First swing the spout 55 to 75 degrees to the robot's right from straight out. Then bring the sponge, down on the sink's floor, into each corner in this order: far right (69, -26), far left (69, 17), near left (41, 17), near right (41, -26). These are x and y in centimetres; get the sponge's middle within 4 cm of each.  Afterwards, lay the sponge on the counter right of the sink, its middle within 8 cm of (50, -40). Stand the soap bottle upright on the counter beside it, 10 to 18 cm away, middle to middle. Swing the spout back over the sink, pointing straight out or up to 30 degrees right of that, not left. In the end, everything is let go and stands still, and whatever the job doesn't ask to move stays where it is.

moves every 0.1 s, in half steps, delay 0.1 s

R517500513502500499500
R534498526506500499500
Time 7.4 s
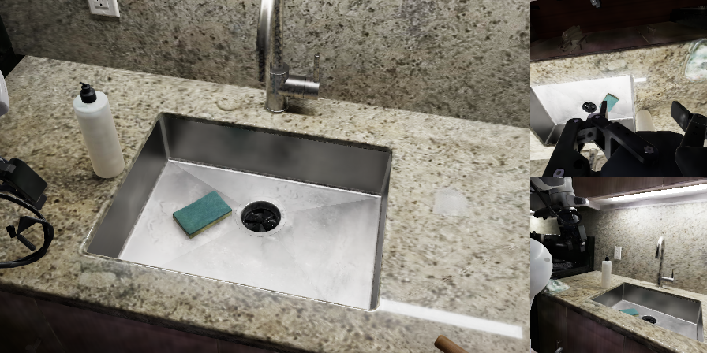C547 R420639371511597523407502536089e419576234

R570496553510500497500
R601496574513498494500
R629496592516498492500
R641498604516498492500
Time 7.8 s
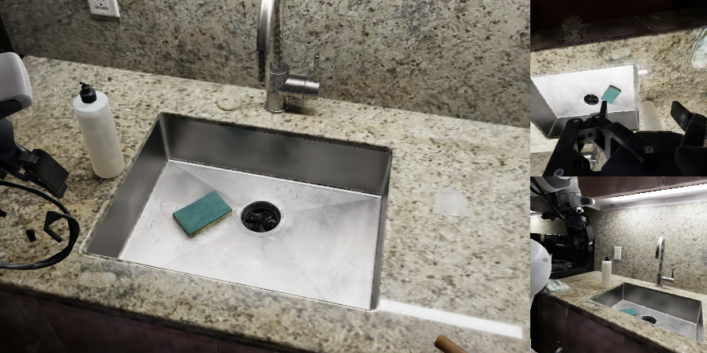C547 R430637379512595530407500537089e418573238

R647498610518496491500
R648498611518496491500
R647496614517496490500
R646492617515496491500
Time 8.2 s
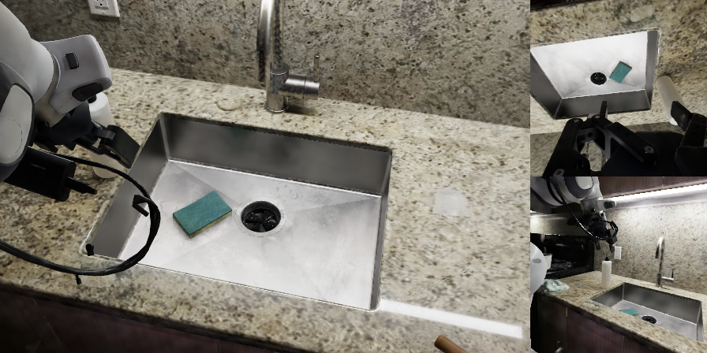C547 R451637393515590540407499537089e418566250

R647490619515496491500
R648490620517496490500
R652492623517496490500
R652494623517498490500
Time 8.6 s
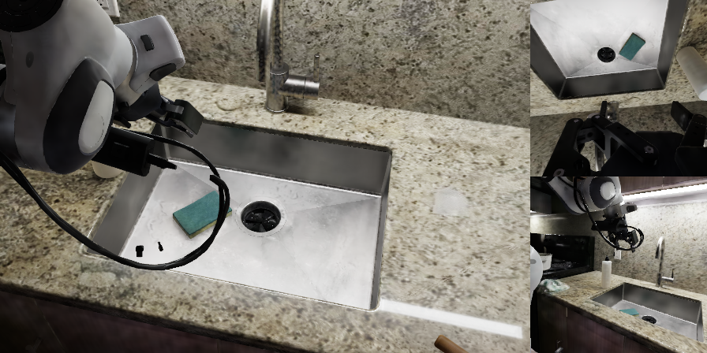C547 R471636408518585549407499537089e424559266

R649496625517498490500
R643498626517496490500
R618504625514496492492
R594510623510496494492
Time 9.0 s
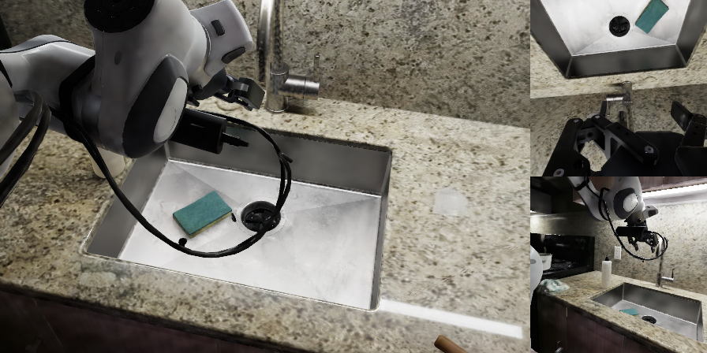C547 R492636422522580556407499537087e432555284

R571516623507496496483
R557520624503496498490
R547518612502496496486
R540516600502498496495
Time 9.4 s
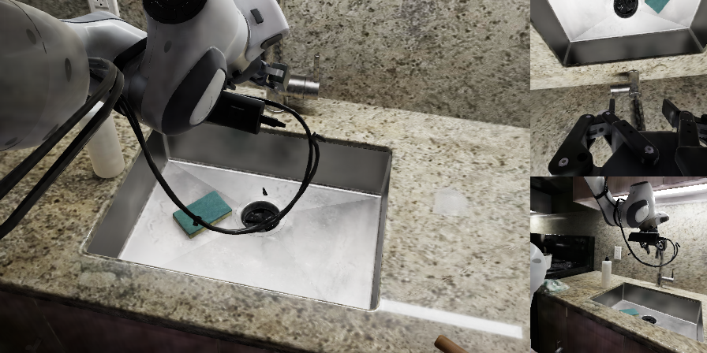C547 R500640437521579558407499536069e438556299

R529508571502498496479
R522500548502498496484
R515492528502498496460
R510488520502498496460
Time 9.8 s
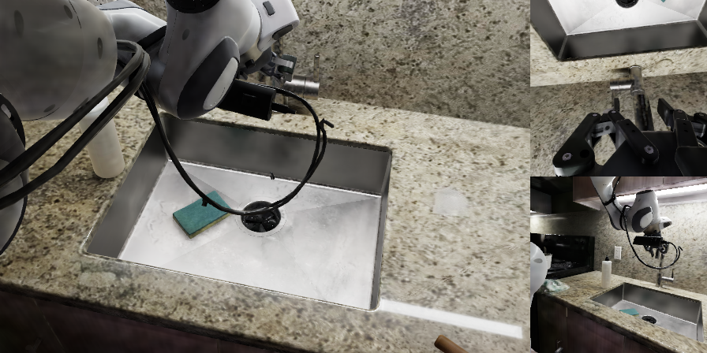C547 R503642444522579557407499536048e441557308

R507488515503498498460
R506490513503498498462
R529492506502494499472
R550492502502492499476
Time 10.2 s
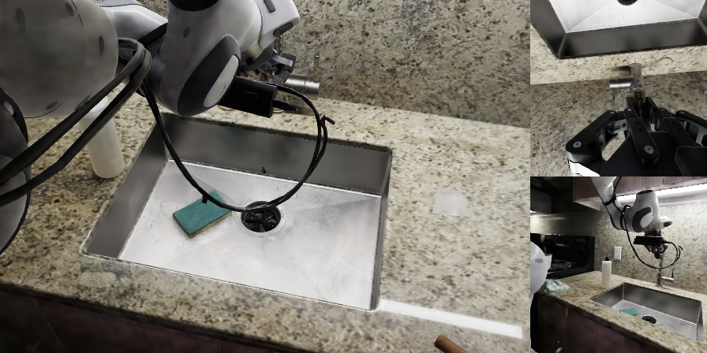C547 R503642445521579558406500535024e441558309

R575492501502488499476
R595492498500488500476
R609492506500490500490
R618492510500490500490
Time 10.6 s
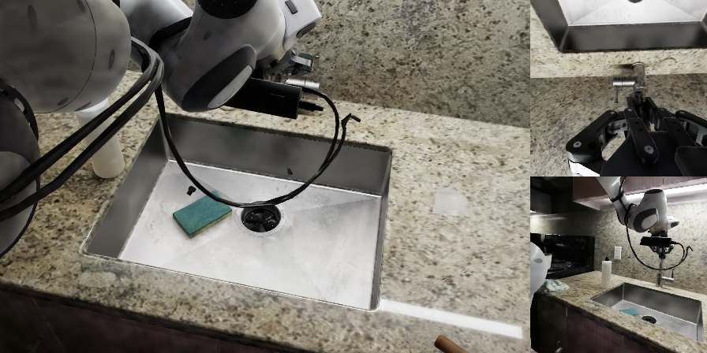C547 R512641444518578560404501527024e443559312

R620492520501490502490
R623494528502492503490
R622494538502492503490
R618494548500492504490
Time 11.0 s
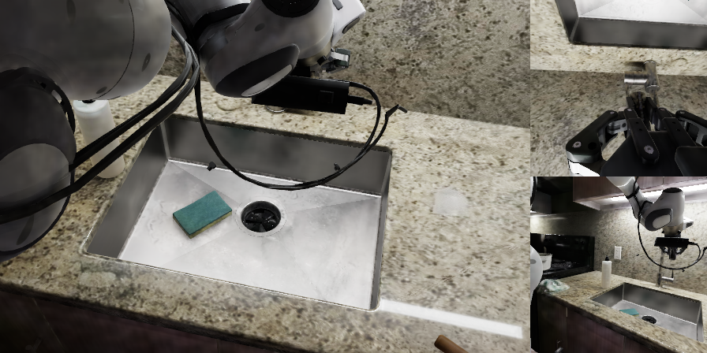C547 R525641447514578561402502519024e448562318

R611494559501492506490
R606494566501492506490
R601494577503492505490
R593496584503492505490
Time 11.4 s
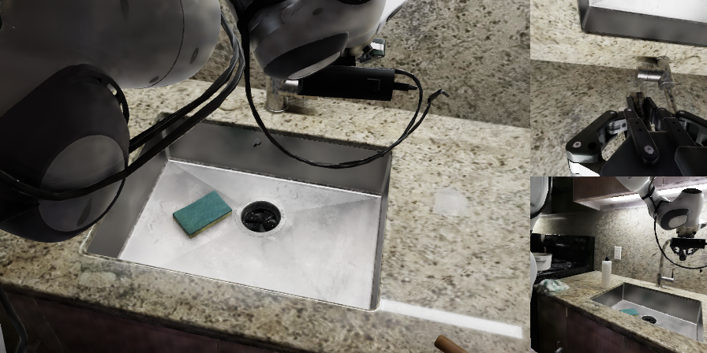C547 R538641453509579561401503512024e455569327

R579496583503492505490
R564496578504492507490
R545496559504498507490
R528496542503500510490
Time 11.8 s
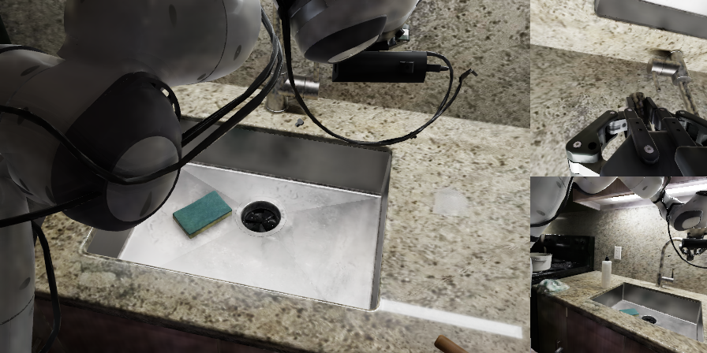C547 R547641462507579561400504505024e462576335

R516496526503504510490
R508496516502504511490
R505496511502506511490
R502496508502506511490
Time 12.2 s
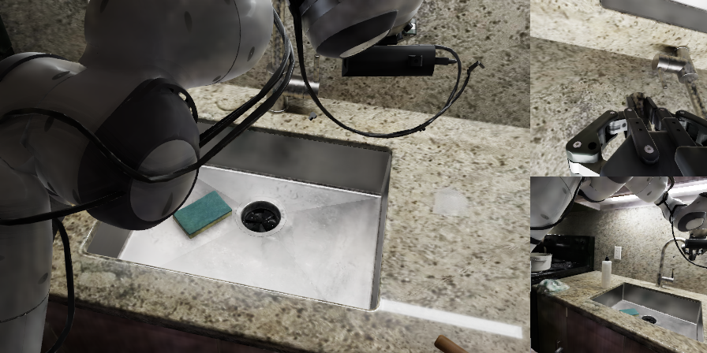C547 R549641465506578562400505504024e464580338

R501496506502506511490
R500496504502506511490
R499496503502506511490
R499496503502506511490
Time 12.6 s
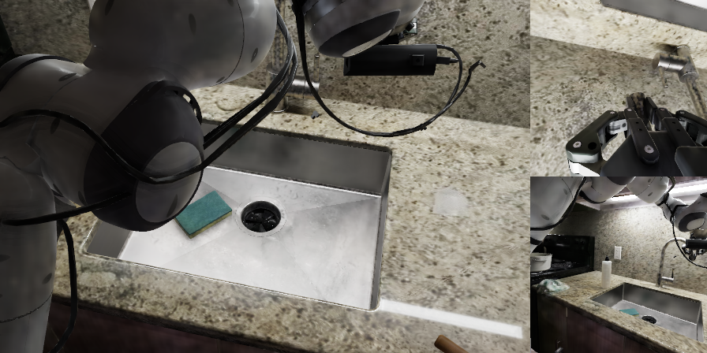C547 R550641465506578562400504504024e465580338

R498496501501506509490
R497496499500504507490
R497496499
R497496499
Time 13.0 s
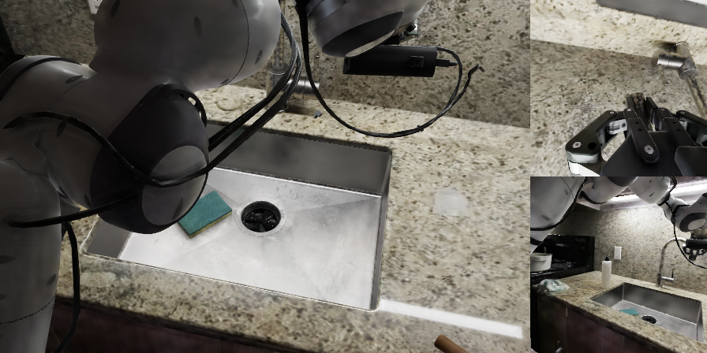C547 R550641465504578562400500507025e466581338

R497496499
R497496499
R497496499
R497496499500500500540
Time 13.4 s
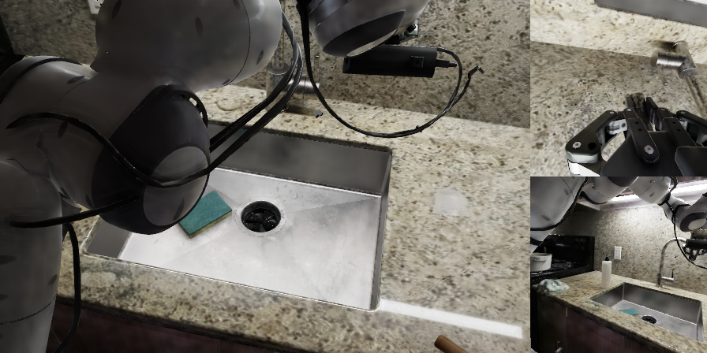C547 R550641465504578562400499507025e466581338

R497496499502500499540
R489496474497502499540
R486504446493500497540
R464524403487506501540
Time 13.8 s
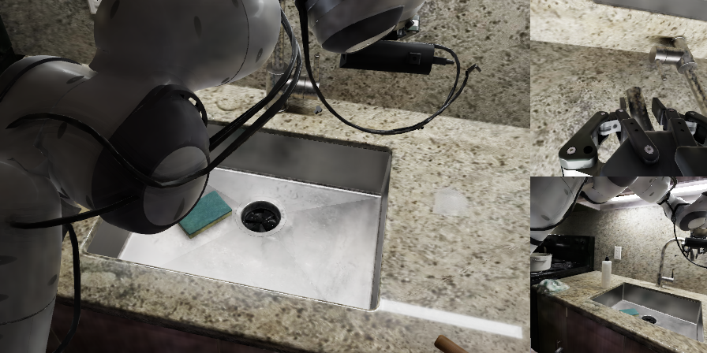C547 R549639466504578563401497510052e465579337

R441540365479512504536
R406572370469522507527
R377598390463528509517
R356620421461532510508
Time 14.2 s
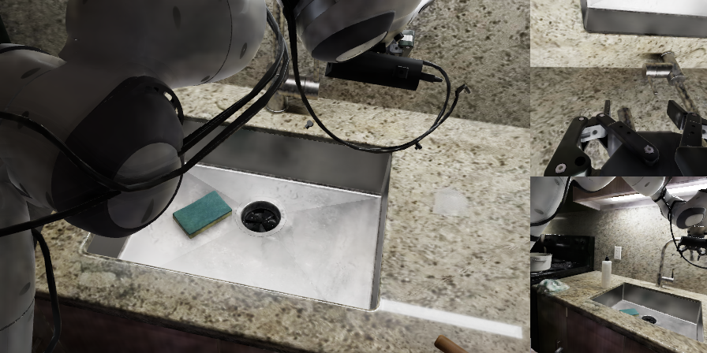C547 R540645454503585553402491520089e459573332

R350634446461532510500
R356640456461532510500
R368638461461534510500
R377634463464534510500
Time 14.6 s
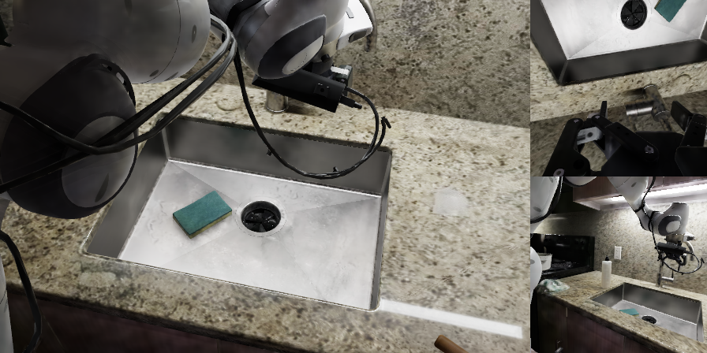C547 R516664451502594534409487540089e451571333

R381634467464532510500
R384636468462530511500
R385638469461530512500
R393644471459530513500
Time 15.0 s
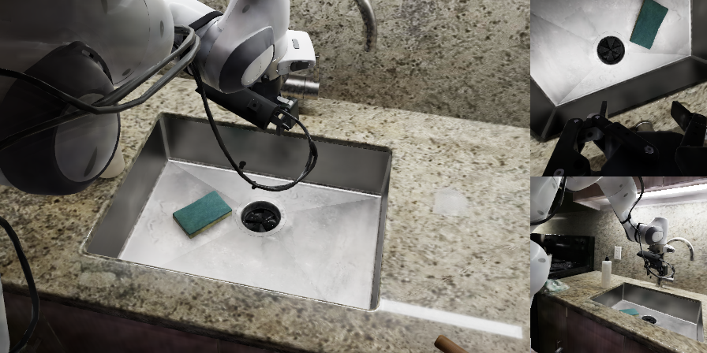C547 R495682449497599517420488559089e446574339

R400648474459530513500
R416656478464526510500
R426664482469522507500
R437666485476516507500
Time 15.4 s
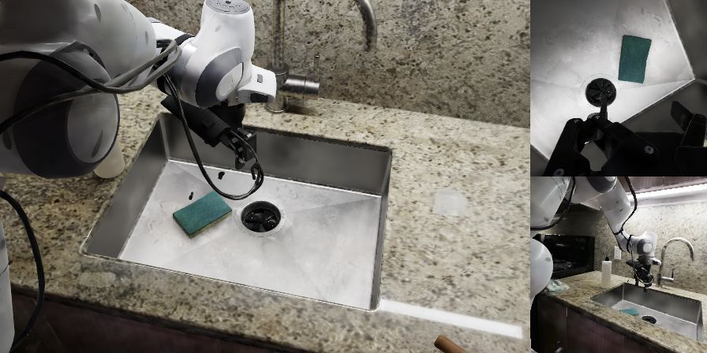C547 R479703446491600499432494573089e443582348

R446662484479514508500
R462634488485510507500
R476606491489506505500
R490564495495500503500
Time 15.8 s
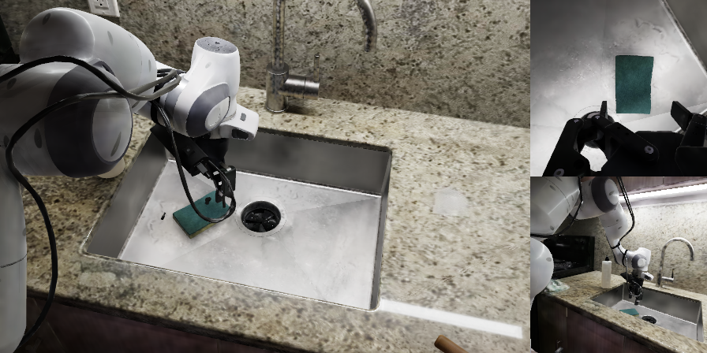C547 R471724444486599490439499579089e442592356

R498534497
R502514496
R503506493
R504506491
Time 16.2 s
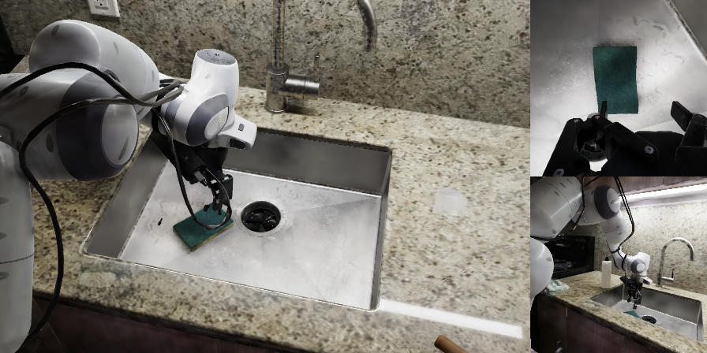C547 R470727445486598490440500580089e442596358

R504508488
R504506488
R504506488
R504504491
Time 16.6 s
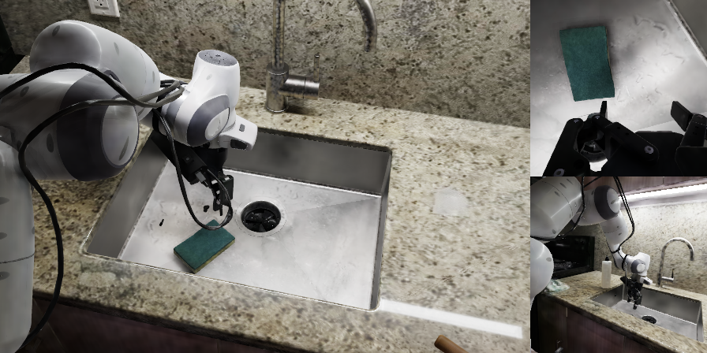C547 R470728445485598489439499579089e442596358

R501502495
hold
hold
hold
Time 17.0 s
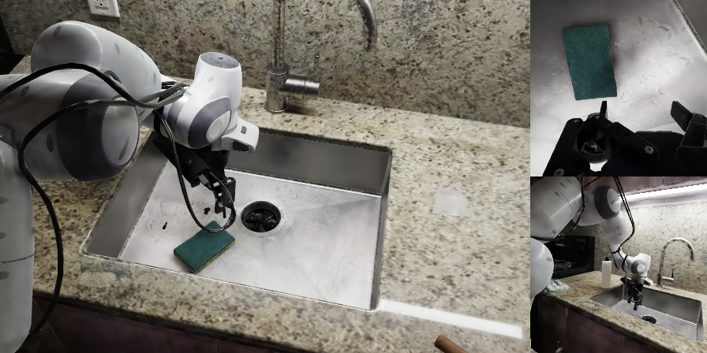C547 R471729444485598489438499578089e442596358

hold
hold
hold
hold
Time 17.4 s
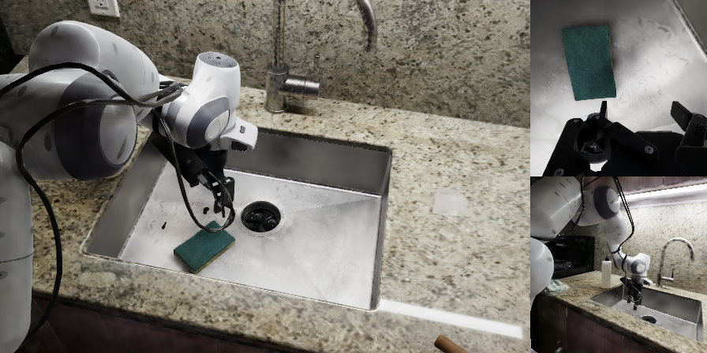C547 R471729444485598489438500578089e442596358

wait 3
R498500482502498496500
R500500465506496494500
R499500440508490490500
R497496418511486487500
R496492404512484486500
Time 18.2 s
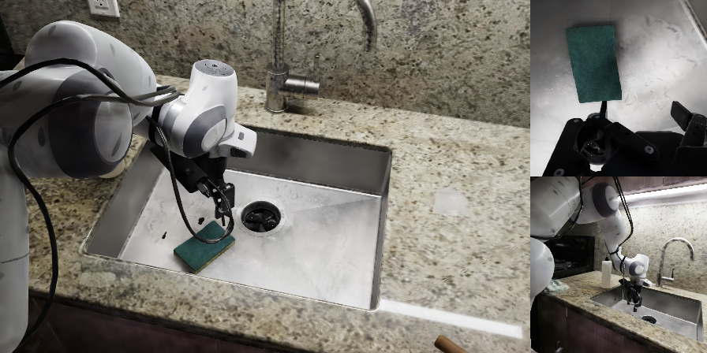C547 R471731439489599492436499577089e440592356

R493488396512482486500
R492494399511482487500
R494498405511482487500
R494516433507486489500
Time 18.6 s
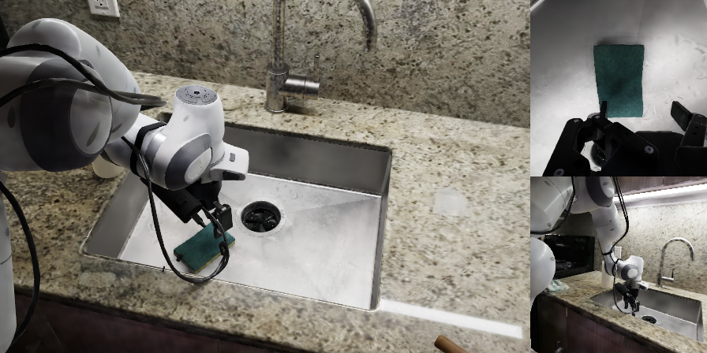C547 R471732426497600498431499573089e438586352

R494532459503488493500
R494538483501492497500
R495540499502494499500
R498532508
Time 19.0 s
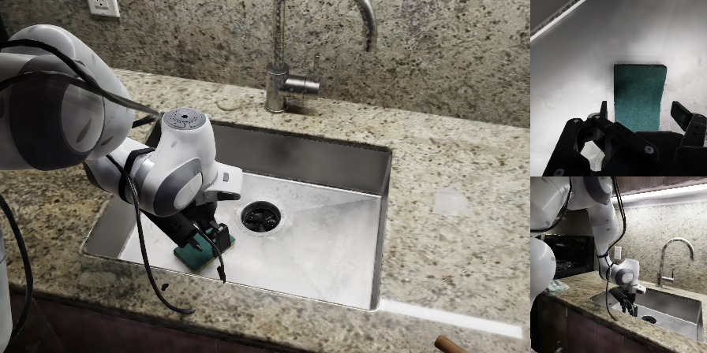C547 R470736420500600499429501571089e437584351

R500524512
R500514512
R501508513
R499506514
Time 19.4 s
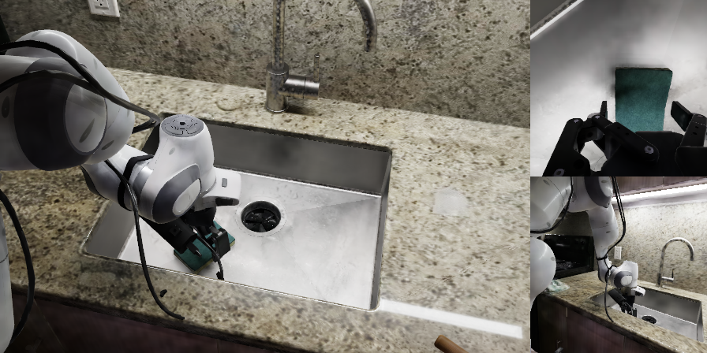C547 R470738420500600499429501570089e437585352

R499506514
R501506513
R502506511
R502506508500498500460
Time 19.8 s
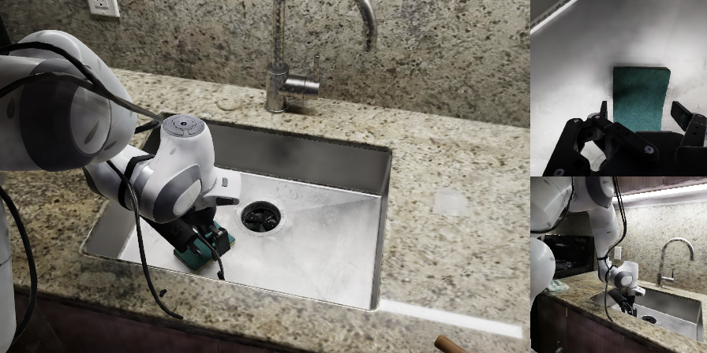C547 R470738421499600500428500570089e438586352

R500506504500498500460
R499508503499498498460
R500510500499498498460
R500510500499500498460
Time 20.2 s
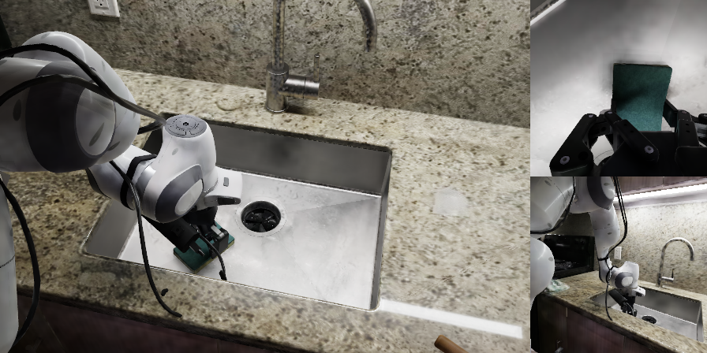C547 R470739422499600500428499569062e439586352

R501508497499500498460
R501508497499500498460
R501508497499500498460
R501508497
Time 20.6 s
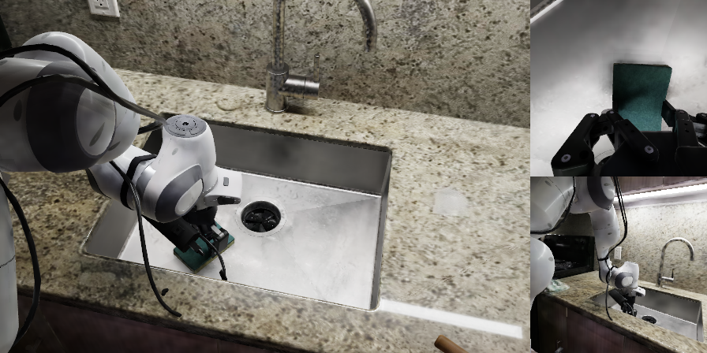C547 R470740422499600500427500569062e439587353

R501508497
R501508497
R501506497
R501506497
R501506497
R524496502498494497490
R549486508495486496490
R594486515494476494490
R632488520493468493490
R659492523490466492490
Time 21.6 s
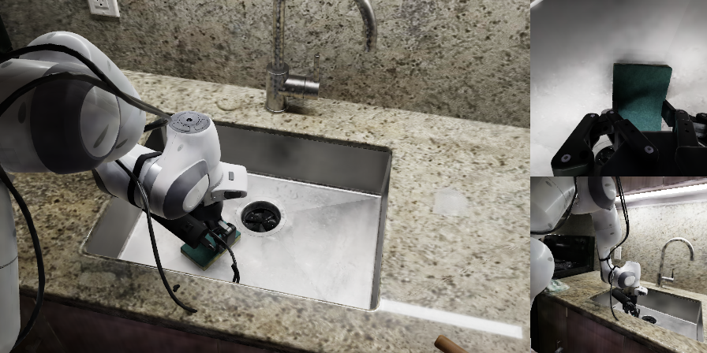C547 R479738424503600500421502561062e442588353

R664492527489466493490
R660492531489464493490
R655490535489464493490
R651490537490466495490
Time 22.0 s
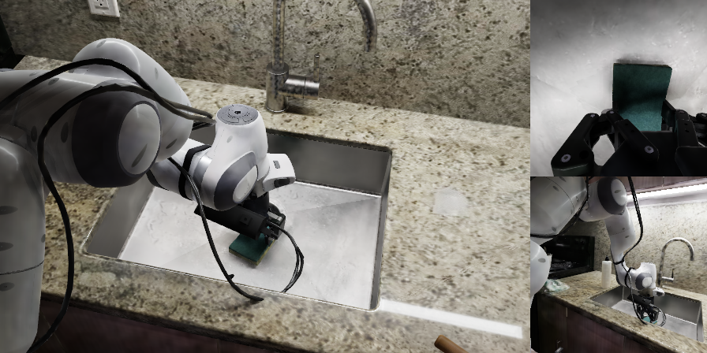C547 R504738427508600497412509546062e452595355

R652492538490470495490
R653492540491474496490
R654492542492478495490
R649490548493478497490
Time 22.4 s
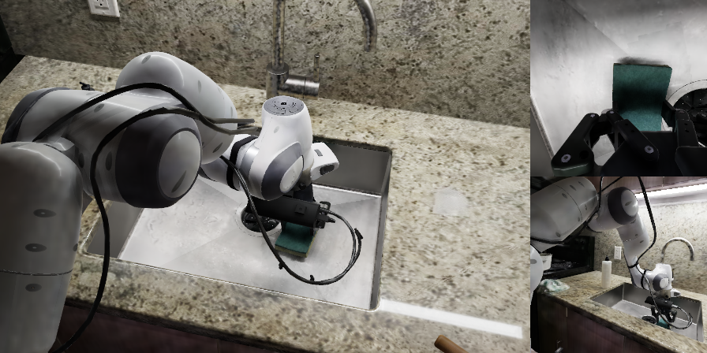C547 R527738432512599496407513533062e462604356

R643490554493480497490
R617490565495484499490
R594490574496490500490
R567492579496494500490
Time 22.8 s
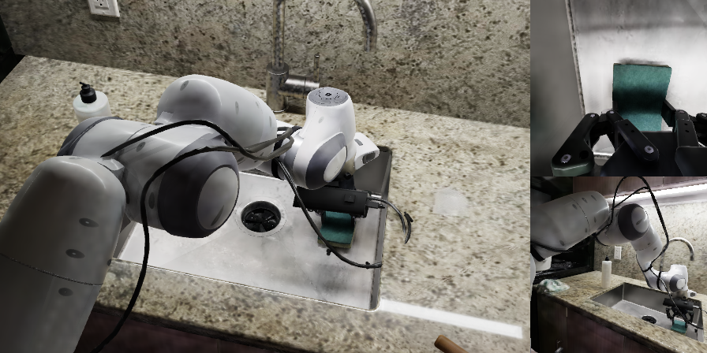C547 R546737437514599495405515526062e471616357

R552494581
R531498563
R518502545
R508510528
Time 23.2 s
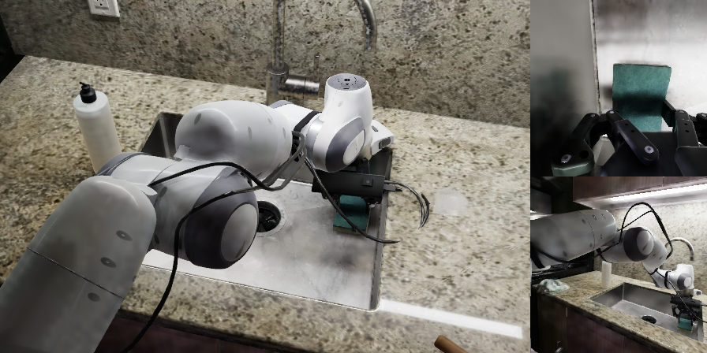C547 R552738445514599494404515524062e475630357

R506514517
R503512512
R505510511
R503508510
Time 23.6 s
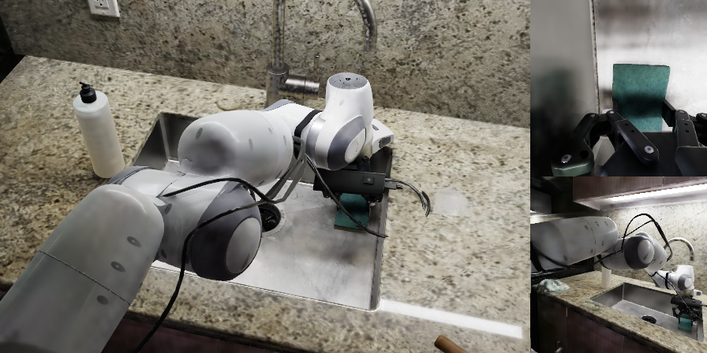C547 R552739446514599493404515524062e475634357

R503508510
R502508511
R502508511
R502508511
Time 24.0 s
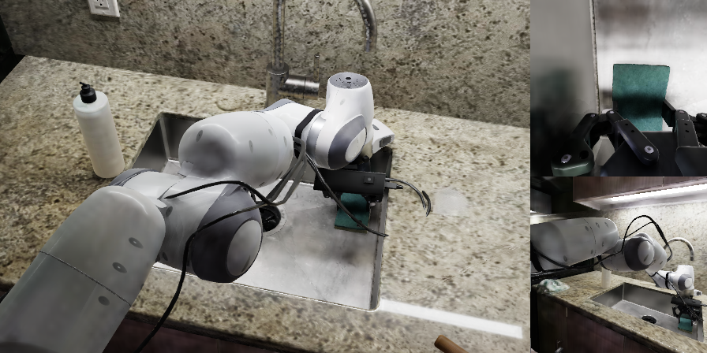C547 R552739446514599493404515524062e476635357

R502508511
R475498508505500504490
R448488506505500509490
R400492509508500516490
R350496512507502524490
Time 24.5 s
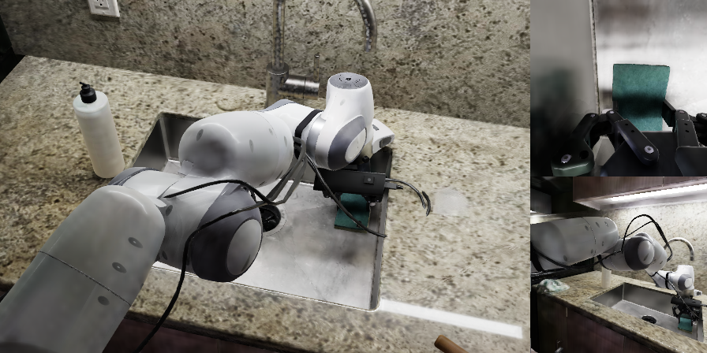C547 R551738447513599494404514524062e475632358

R308498516506502529490
R280500519504502530490
R268500522503502531490
R271496520501502528490
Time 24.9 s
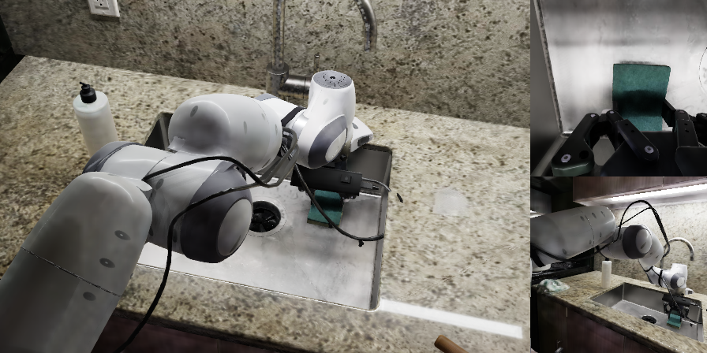C547 R530738452503600499403503523062e471623359

R277492519501504528490
R287490515501504525490
R293488514501506525490
R297488513501506525490
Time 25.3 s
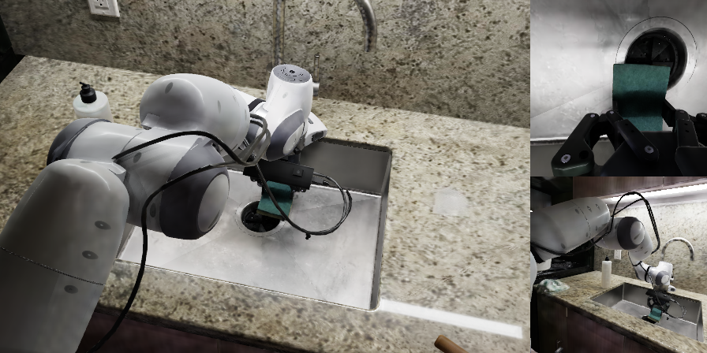C547 R503738458492600501403492523062e464616361

R301484516501506525490
R309478521500504523490
R310480530499504522490
R314480536500504519490
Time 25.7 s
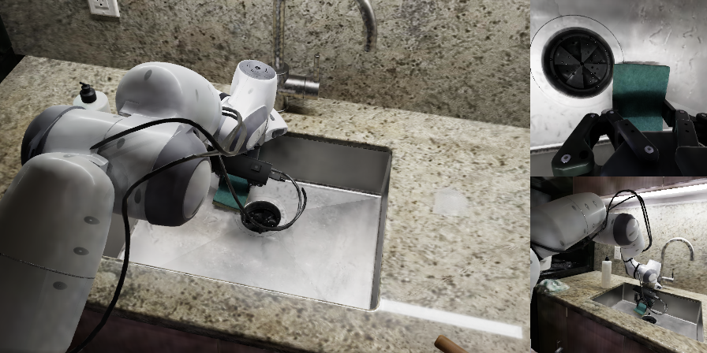C547 R478737463481598502405481523062e458613362

R345482534499506514490
R373482530499506510490
R413486523498506508490
R444490515500504507490
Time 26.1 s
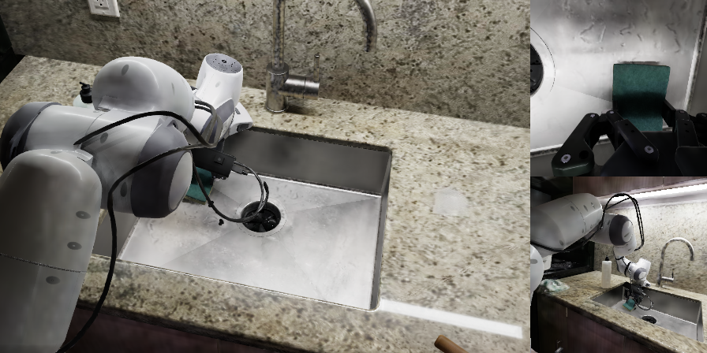C547 R460736468477597502406477523062e454613363

R469502510500504504490
R483510506
R485510507
R485506507
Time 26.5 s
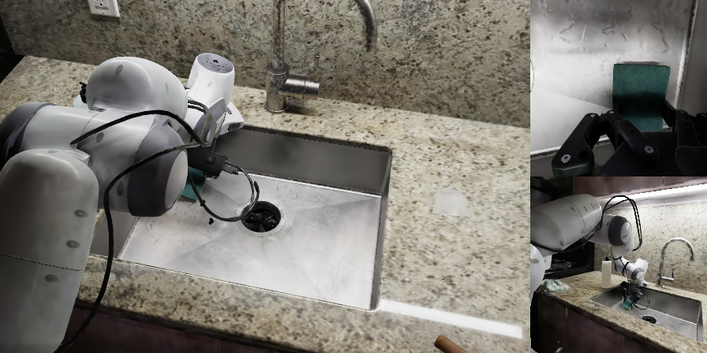C547 R458737468476597503406476524062e453614364

R485504507
R485504507
R484504505
R484504505
R484504505
R484504505
R500492488498502504490
R515482470495498503490
R527484429492496502490
R537486388488492503490
R524488347482492502490
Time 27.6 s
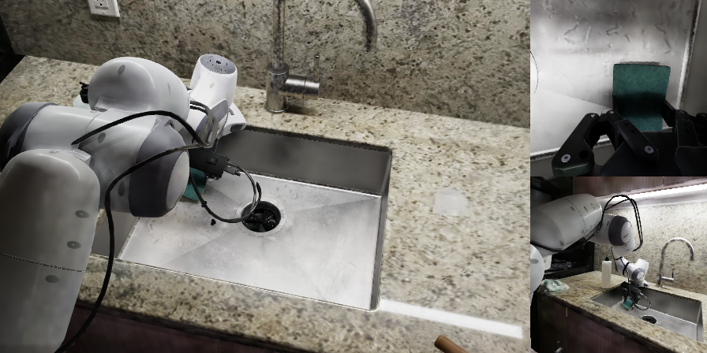C547 R461737466476597502406476523062e454611363

R506490321479494501490
R480492306477494500490
R461490299477494500490
R451490293476494498490
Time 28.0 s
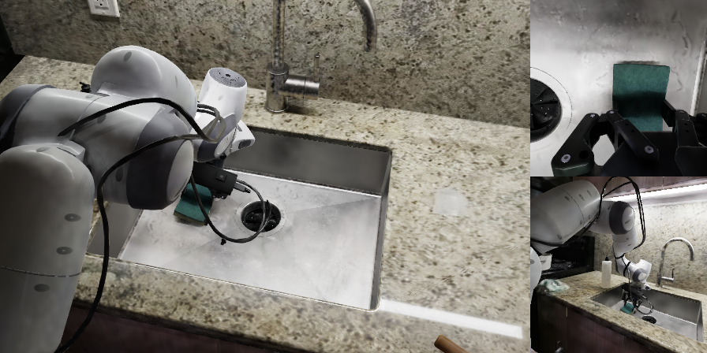C547 R462737447475597494405477522062e455601358

R447490291476494498490
R437490293475496494490
R427490299476496491490
R412490313478496487490
